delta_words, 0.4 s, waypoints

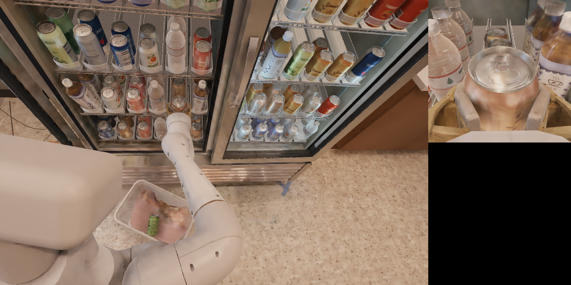R -61 717 608, -7 27 96, 100 1 7, 70. Camera 1650, 11 85 52, 99 -12 0

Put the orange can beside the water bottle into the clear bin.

R right 3 up 5 near 28 tipaway 1 close 41
